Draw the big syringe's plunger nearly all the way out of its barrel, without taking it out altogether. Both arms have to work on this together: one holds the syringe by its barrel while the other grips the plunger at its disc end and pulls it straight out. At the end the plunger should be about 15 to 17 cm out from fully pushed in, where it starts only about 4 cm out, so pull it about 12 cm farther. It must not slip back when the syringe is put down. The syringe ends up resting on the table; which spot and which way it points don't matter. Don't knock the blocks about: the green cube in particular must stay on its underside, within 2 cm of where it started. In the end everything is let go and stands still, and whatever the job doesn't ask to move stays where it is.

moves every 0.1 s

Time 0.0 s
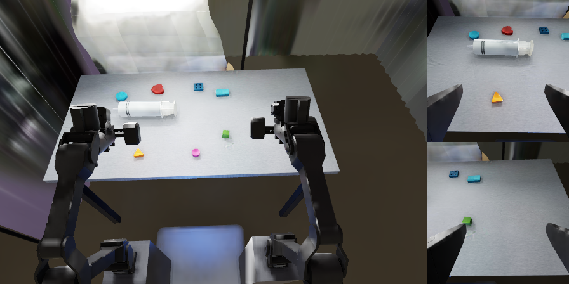C557 R548660370497563577600502502086 L423661364496564577600499506087

L500500501
L500501505500498497500
L500501511499495494500
L500501516499493491500
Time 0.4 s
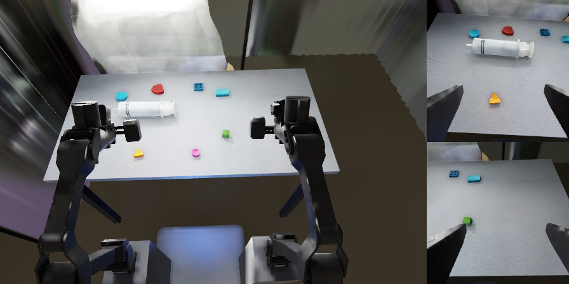C557 R548660370497563577600502502086 L422661367496565576599494510086

L500502521498491489500
L501505526498489487500
L501506530498487485500
L501509533497485483500
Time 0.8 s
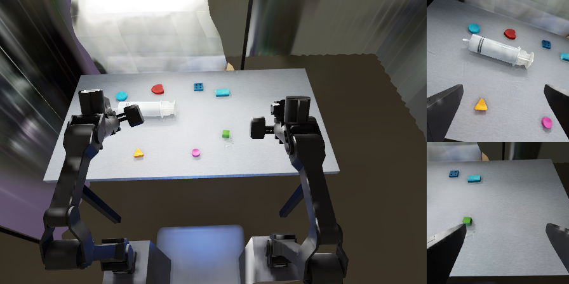C557 R548660370497563577600502502086 L423664377496568574593476527086

L501512536497484482500
L502516538497483482500
L502519540497482481500
L502521540497481481500
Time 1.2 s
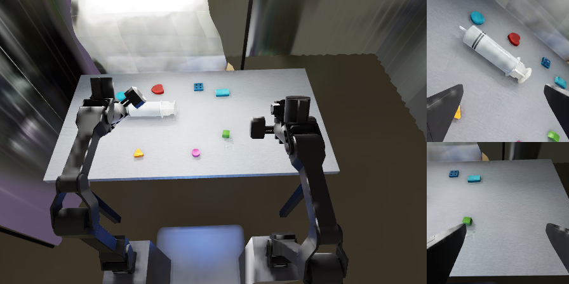C557 R548660370497563577600502502086 L423671393496572570575456549086

L501525540496480480500
L502528538496480481500
L502531537496481482500
L503531535497481483500
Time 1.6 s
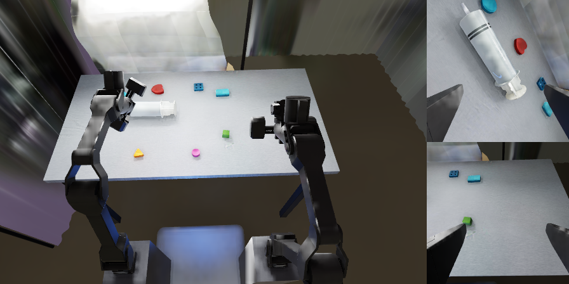C557 R548660370497563577600502502086 L423684408496576565545443569086

L502531532497482484500
L502532528497483485500
L502531525497484486500
L502529522498485488500
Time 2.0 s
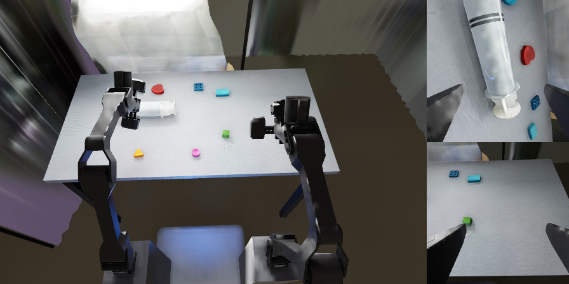C557 R548660370497563577600502502086 L424697418497579561516440578086

L502525518498487490500
L502521514498490492500
L500514510499493494500
L500508506500496496500
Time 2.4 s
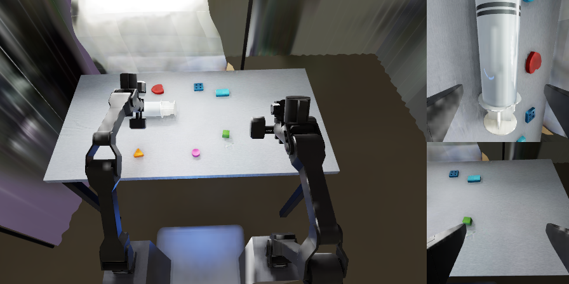C557 R548660370497563577600502502086 L425705423497580559499441580086

L500503502
hold
hold
hold
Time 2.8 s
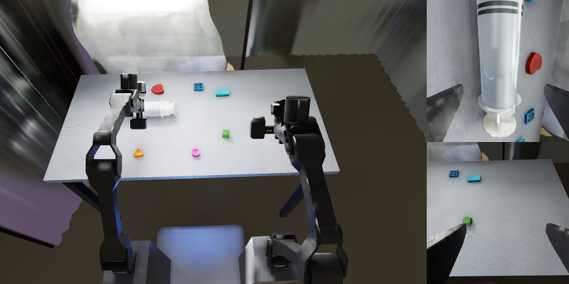C557 R548660370497563577600502502086 L425705424497580559498440580086

hold
L500505503
L500508506
L500511508
L500512508
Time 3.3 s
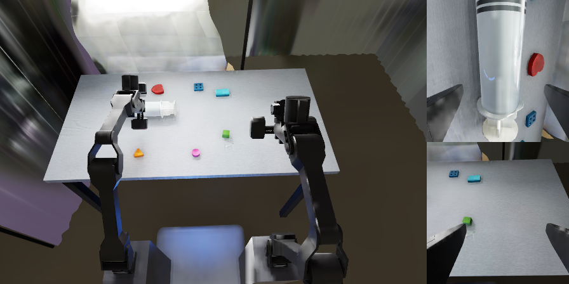C557 R548660370497563577600502502086 L425709426497580560498440580086

L500506506
L500507506
L501509508
L500508506
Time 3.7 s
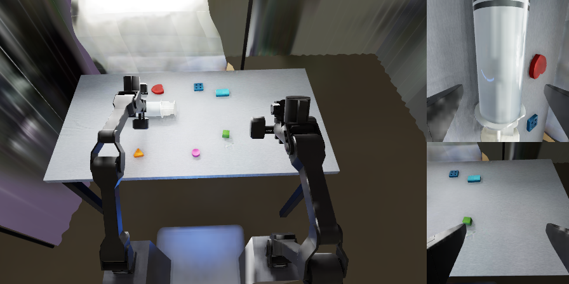C557 R548660370497563577600502502086 L425712428497580560498440580086

L500507506
L500507507
L499508506
L500507505
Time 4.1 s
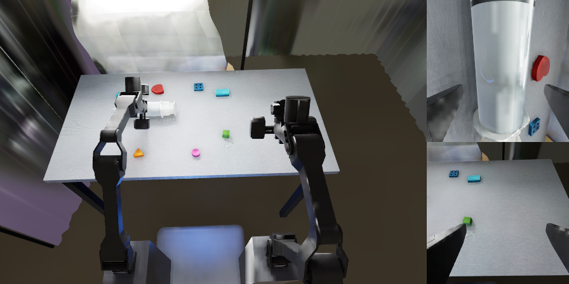C557 R548660370497563577600502502086 L425715430497580559498440580086

L500506506
L500506506
L500505505
L500505504
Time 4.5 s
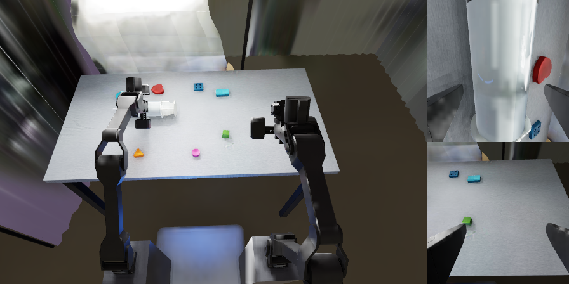C557 R548660370497563577600502502086 L425717432497580560498440580086

L500505504
L500505503
L500504503
L500504503
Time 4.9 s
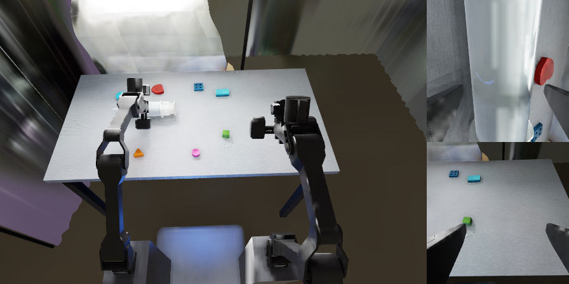C557 R548660370497563577600502502086 L425719433497580560498440580086

L500503503
L500502502
L500503502
L499503503
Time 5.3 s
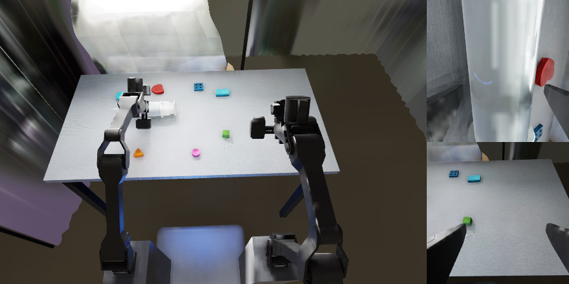C557 R548660370497563577600502502086 L425720434497580560498440580086

L500504503
L500503504
L500504503
L500503503
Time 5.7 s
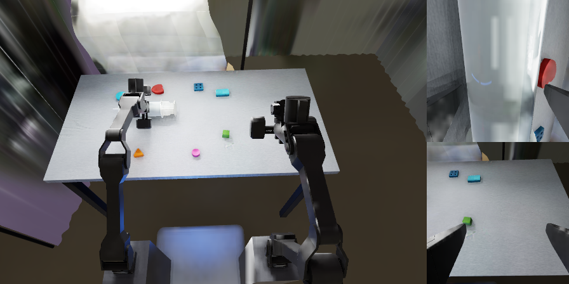C557 R548660370497563577600502502086 L425722435497580560498440580086

L500504503
L500502502
hold
hold
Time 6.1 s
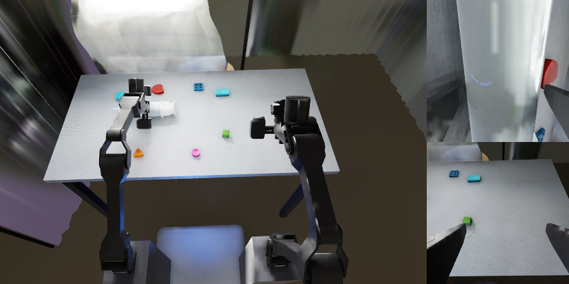C557 R548660370497563577600502502086 L425722436497580560498440580086

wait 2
L500499500500500500470
L500500500500500500470
L500499501500500500482
L500500501500500500493
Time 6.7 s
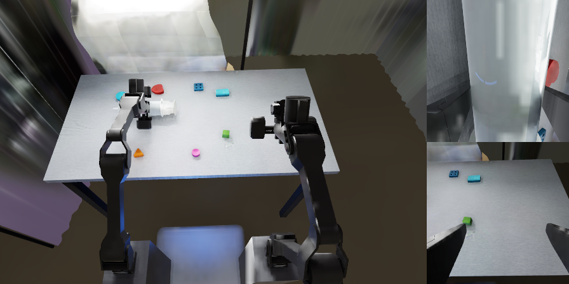C557 R548660370498563577600502502086 L425723436497581559498441581064

L500499500500500500493
L500500500500500500493
L502498499500502500490
L504496498500504500490
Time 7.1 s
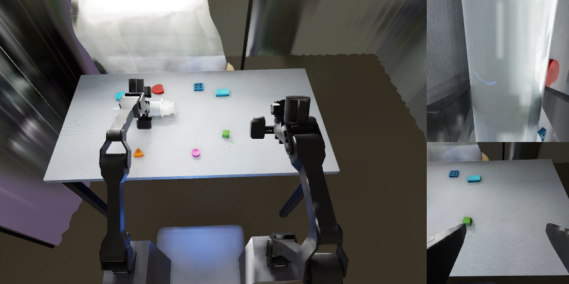C557 R548660370498563577600502502086 L425723436498581559499441581063

L509493495500508500490
L513488494501511500490
L517485492501515500490
L520484490501517500490
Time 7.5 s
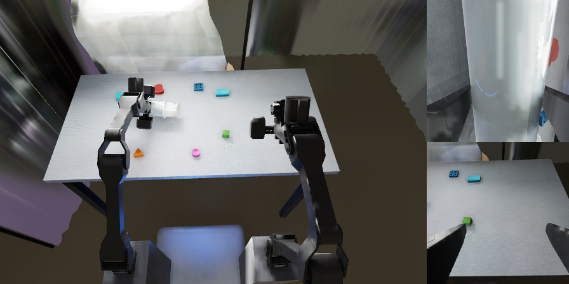C557 R548660370498563577600502502086 L430719433508581559512441580063

L521483490500518500490
L521483490500518500490
L518484491501515500490
L516486492501513500490
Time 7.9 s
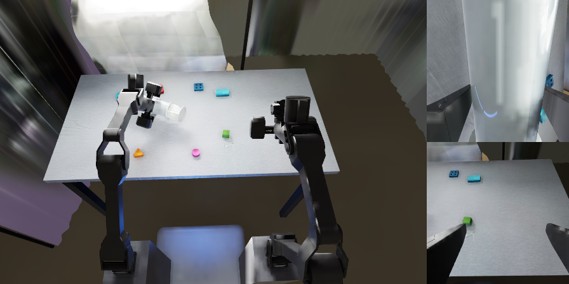C557 R548660370498563577600502502086 L438713430521580555529441575063

L511490494500509500490
L507491497500507500490
L503496499500503500490
L501498500
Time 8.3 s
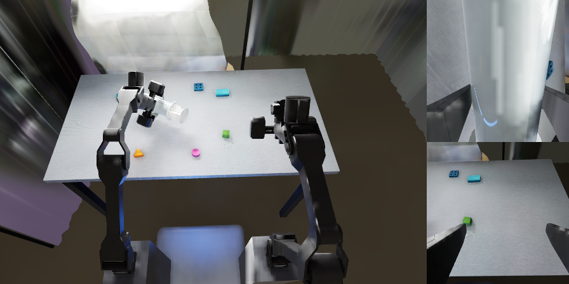C557 R548660370498563577600502502086 L441710428526581553535441573063

hold
hold
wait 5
R498500503500499500500
R491501512499495498500
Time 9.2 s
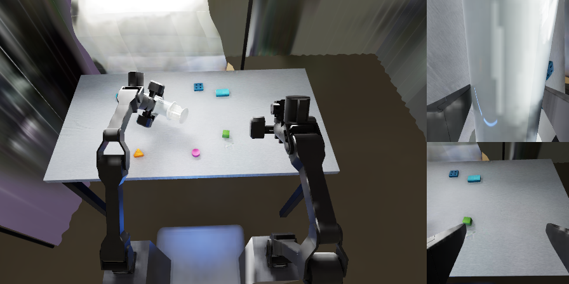C557 R548660371497564577600501503086 L441710428526581553535441572063

R481503524499490496500
R470507534499485494500
R460511542499481493500
R451518548498477492500
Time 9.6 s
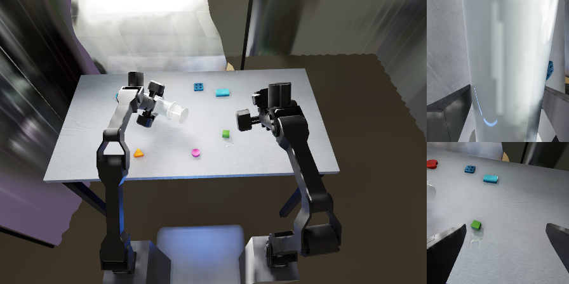C557 R535664385486566574597493525086 L441710428526581553535441572063

R441524549499475491500
R434532548499474491500
R428538544500473491500
R425544538501472492500
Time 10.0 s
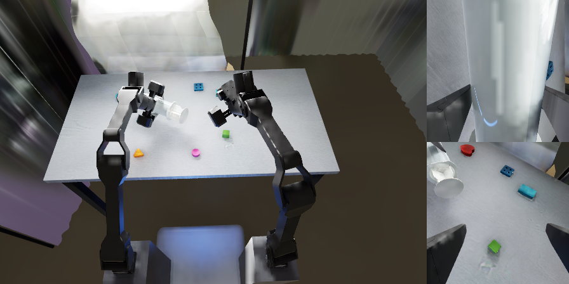C557 R508678402468570564580483558086 L441710428526581553535441572063

R426547530502474492500
R429549521502476493500
R436547514502479494500
R447541508502482495500
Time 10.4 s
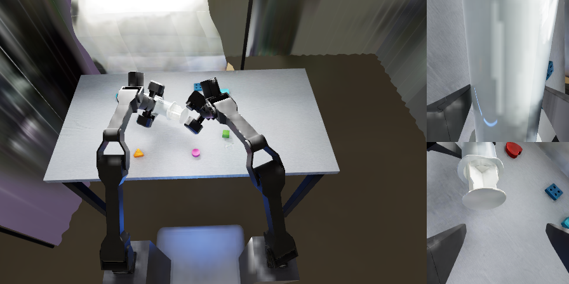C557 R481698409455572553555475580086 L441710428526581553535441572063

R461531504502486496500
R476518501501492498500
R491507501500497500500
hold
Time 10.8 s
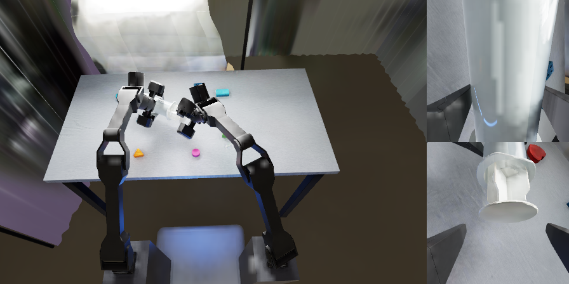C557 R473705410452573549546473585086 L441710428526581553535441572063

hold
hold
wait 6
R497502502
R495504505501499500500
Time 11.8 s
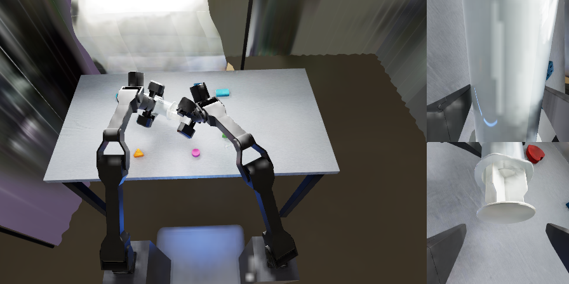C557 R473705410452573549546473585086 L441710428526581553535441572063

R495506505
R496505504
R495504504
R495505504
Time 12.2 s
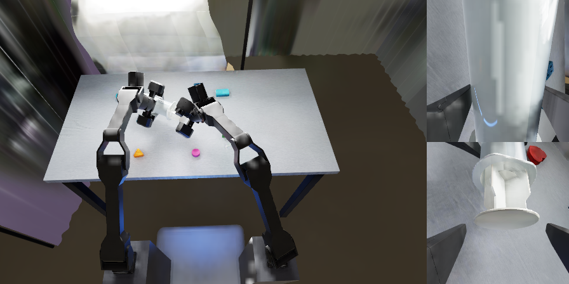C557 R471707412451572549545473585086 L441710428526581553535441572063

R496505503501500500500
R497504503
R497504502
R497504502
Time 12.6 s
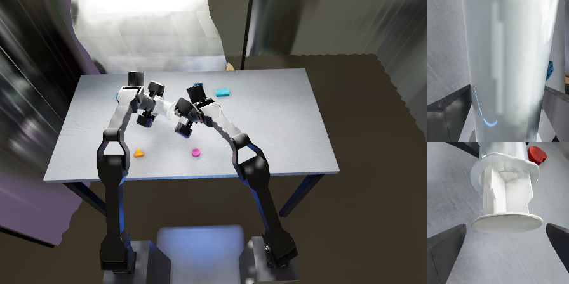C557 R470709413451572550545472585086 L441710428526581553535441573063

R497504502
R497503503
R498503502
R498503502
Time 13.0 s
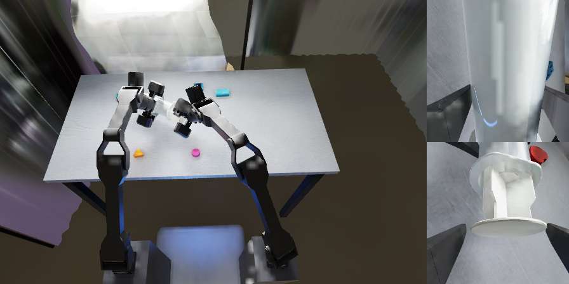C557 R469710414451572550545472585086 L441710428526581553535441573063

R497503502
R497503503
R497504502
R498503502
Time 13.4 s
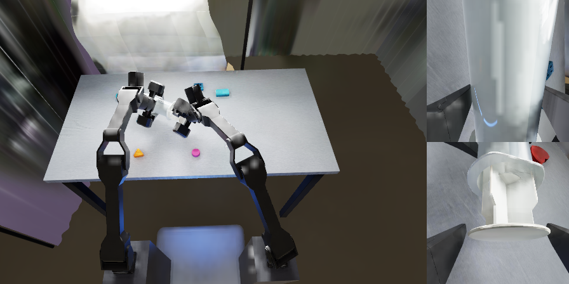C557 R468711415451572550545472585086 L441710428526581553535441573063

R498503502
R498503501
hold
hold
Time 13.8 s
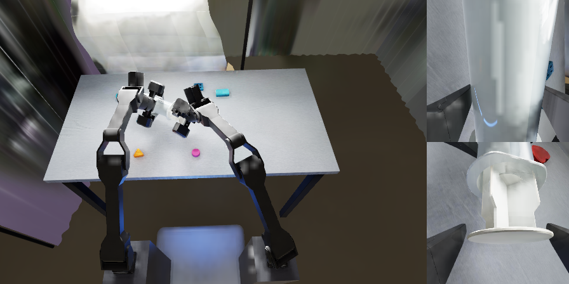C557 R467712415451572550545472585086 L441710428526581553535441573063

hold
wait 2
R500500500500499500475
R501499500500500500475
R500500500500500500488
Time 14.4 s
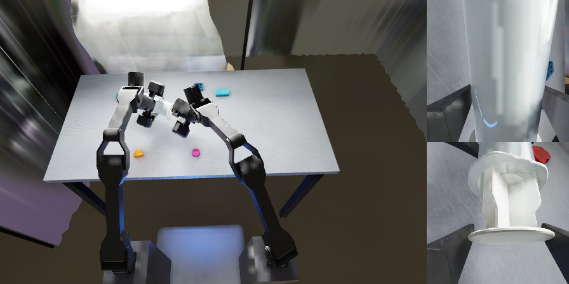C557 R467712415451572550545472585068 L441710428526581553535441573063

R500501500499500500493
R500500500500500501493
R500500500500500501493
R505503497 L499502500
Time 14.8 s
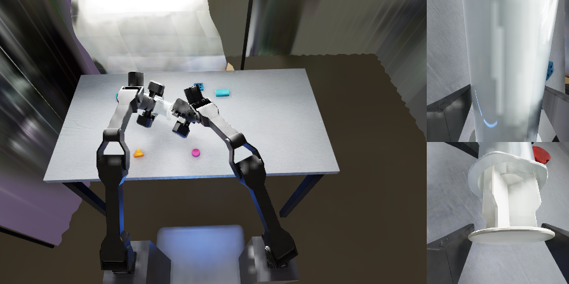C557 R467712415451571550545472585068 L441710428526581553535441573063

R510505495 L500505500
R513507493 L500505501
R513507493 L499505501
R513506493 L499506500
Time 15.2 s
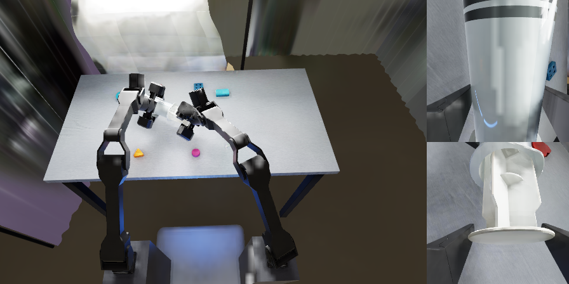C557 R472714413451571550545472585068 L441713428526581553535441573063

R511506495 L500505500
R511505495 L499504500501500501490
R511506494 L499504501
R513508493 L500506500
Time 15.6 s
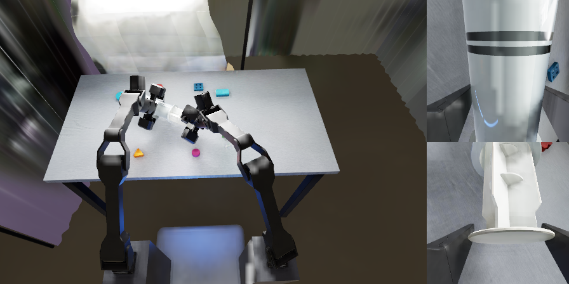C557 R476716411451571550545472585068 L441715428525581553535441573063

R512506493 L499506500
R512505493 L500506500
R511505495 L500504501
R510504495 L500505501
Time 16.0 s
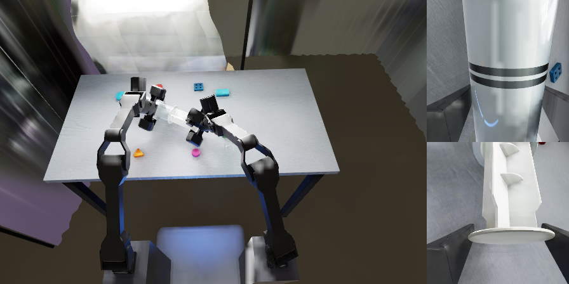C557 R481718408451571550545472585068 L441716428525581553535441572063

R511506494 L499505500
R512506493 L499506500
R511505493 L500505500
R510505494 L499504501
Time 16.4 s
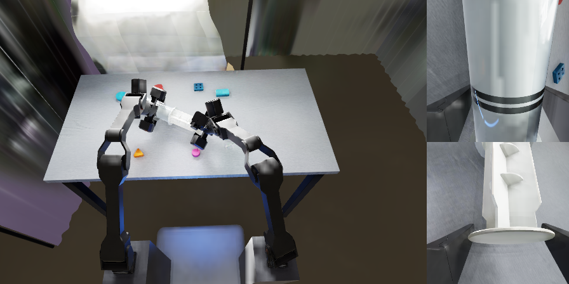C557 R485720406451571550545472585068 L441719428525581553536441572063

R510505495 L500504501
R508504496 L499503500
R507504496 L499503500
R506504496 L500503500
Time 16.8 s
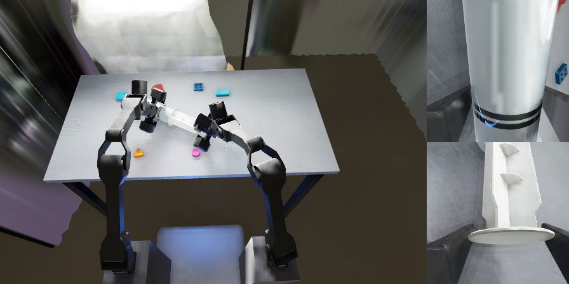C557 R488721404450571550545472585068 L441720428525581553536441572063

R506503497 L500501501
R506503497 L499502500
R506502497 L499501501
R504502497 L499503500
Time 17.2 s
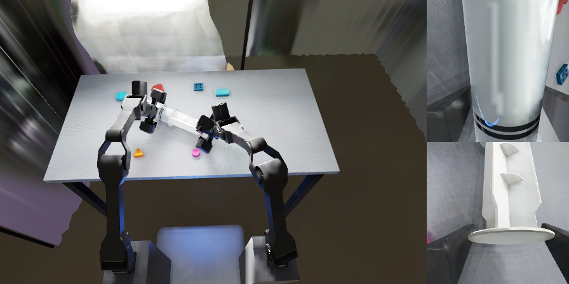C557 R490722403451571550545472585068 L441721428525581553536441572063

R504502498 L499502500
R505503498 L499502500
R504502498
R504502498 L500501501
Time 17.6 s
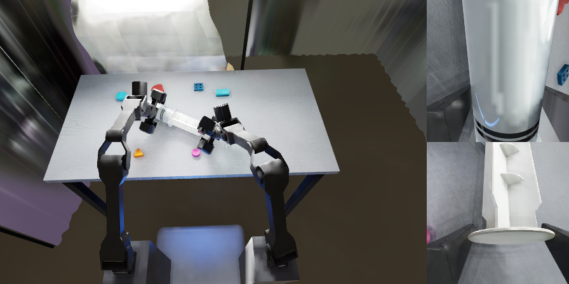C557 R491723403450571550545472585068 L441721428525581553536441572063

R504502497 L500502500
R504503497 L500502500
R504502498
R504502498 L500501501
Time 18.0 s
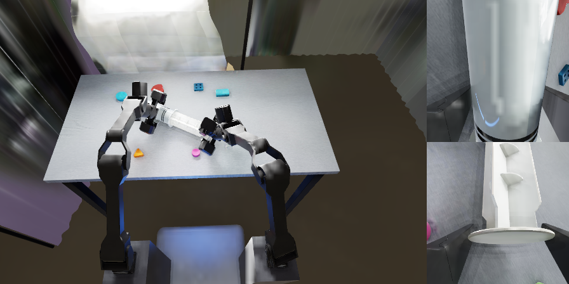C557 R493723402450571550545472585068 L441722428525581553536441572063

R504502497 L499502501
R505503497 L499502500
R503501499
hold
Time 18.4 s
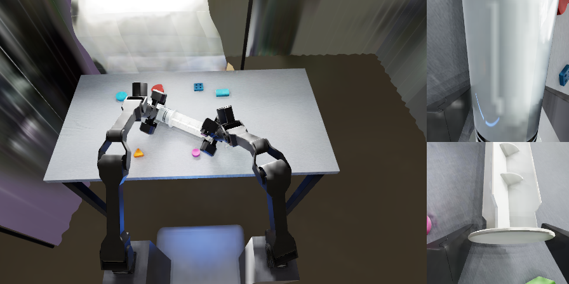C557 R494724401451571550545472585068 L441723428525581554536441572063

hold
hold
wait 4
R500500500501500500519 L500500500500500501523
R500501500500500500519 L500500501501500501523
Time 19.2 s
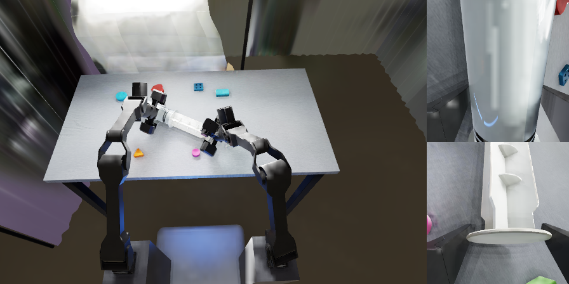C557 R494724401450571550546473585081 L441722428525580554536440572079

R500500500500500500513 L500500501500500500517
L500502499
hold
L501502499
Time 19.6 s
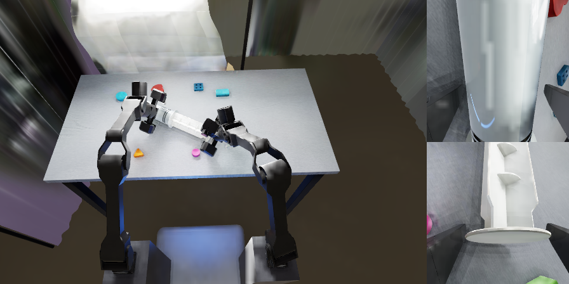C557 R494724401450571549546473585086 L440722429525580554536440572086

L501503499
L501502499
R500489496 L497492493
R501479492 L493484487
R501464487 L489471479
R502455483 L486463474
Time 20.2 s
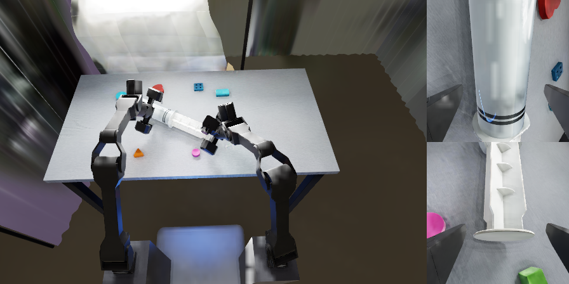C557 R495714398450571550545472585086 L438713423525580554536440572086

R503449481 L484458470
R504447481 L483456469
R501468488 L490474481
R500490497 L497492494
